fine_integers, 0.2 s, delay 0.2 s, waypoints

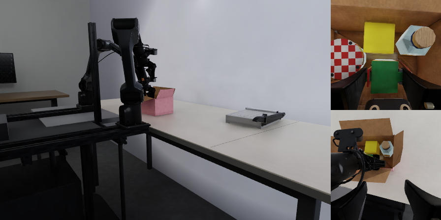R 185 -129 232, 45 23 -86, 21 -97 -15, 72. L 258 -21 82, 34 3 -94, 11 -99 1, 63. Camera -471 -1174 271, 58 79 -18, 80 -60 -1
18465,-12874,23174,-28391,-2436,-7196,7171,25808,-2051,8235,-30769,-1712,-5406,6301

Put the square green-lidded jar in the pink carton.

18508,-12921,23245,-28422,-2453,-7192,7198,25832,-1778,8140,-30793,-1725,-5486,5863
